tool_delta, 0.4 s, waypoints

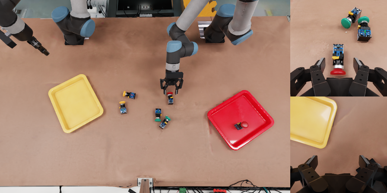R -539 646 487, 2 100 4, -76 -1 65, 85. L 149 879 332, 1 76 -64, -100 -1 -3, 58. Camera 942, -1 94 33, 100 1 0

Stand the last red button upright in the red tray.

L504497534500500501499
